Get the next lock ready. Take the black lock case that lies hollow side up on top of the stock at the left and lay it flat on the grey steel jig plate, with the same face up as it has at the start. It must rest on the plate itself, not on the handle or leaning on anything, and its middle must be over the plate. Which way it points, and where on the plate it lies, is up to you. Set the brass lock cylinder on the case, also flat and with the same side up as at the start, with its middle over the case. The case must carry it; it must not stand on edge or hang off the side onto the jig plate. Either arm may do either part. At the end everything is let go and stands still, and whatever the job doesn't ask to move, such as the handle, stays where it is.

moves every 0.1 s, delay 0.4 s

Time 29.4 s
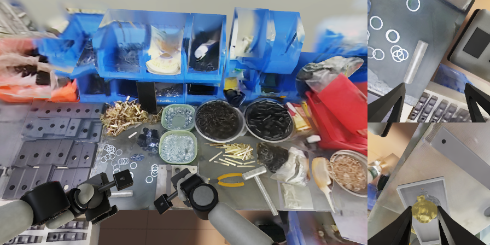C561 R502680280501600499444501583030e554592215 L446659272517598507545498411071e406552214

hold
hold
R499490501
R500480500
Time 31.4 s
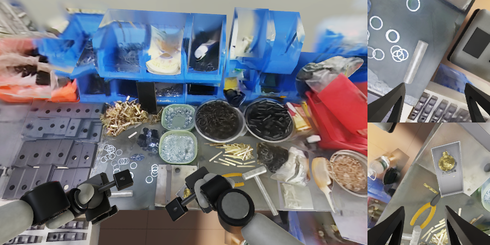C561 R514657275500600501446499584046e567575207 L446659271517598507545498411071e406552214

hold
hold
hold
hold
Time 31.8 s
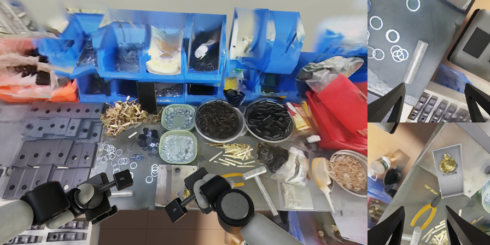C561 R513657274500600500445500583046e567575207 L446659271517598507545498411071e406552214

hold
hold
hold
hold
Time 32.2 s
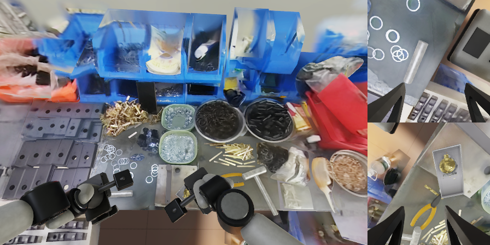C561 R513657274500600500445500583046e567575207 L446659271517598507545498411071e406552214

hold
hold
hold
hold
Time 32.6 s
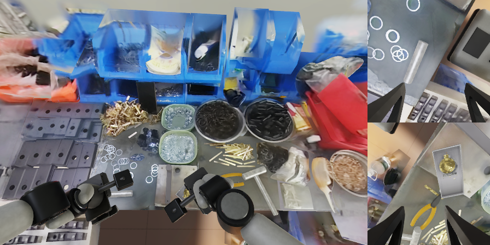C561 R513657274500600500445500583046e567575207 L446659271517598507545498411071e406552214

hold
hold
hold
hold
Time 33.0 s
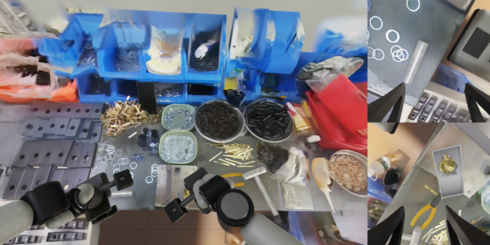C561 R513657274500600500445500583046e567575207 L446659271517598507545498411071e406552214

done
